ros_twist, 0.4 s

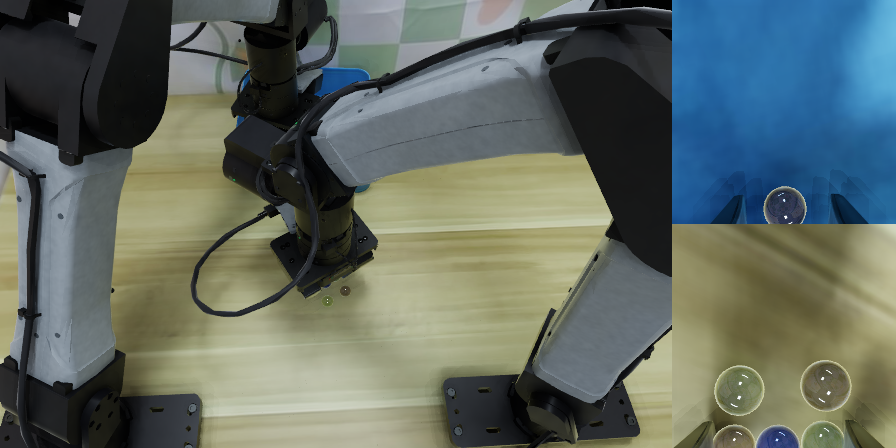R 165 -8 17, -1 -1 -100, 49 -87 0, 44. L 370 46 22, -2 1 -100, -38 -92 0, 29. Camera -87 6 548, 53 -5 -85, -6 -100 2

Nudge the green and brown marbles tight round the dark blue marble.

right_twist: {linear: {x: 0.001, y: 0.002, z: -0.001}, angular: {x: 0.01, y: 0.00, z: 0.00}}
right_gripper: {position: 0.077}
left_twist: {linear: {x: 0.017, y: -0.009, z: 0.082}, angular: {x: -0.04, y: -0.06, z: 0.00}}
left_gripper: {position: 0.030}
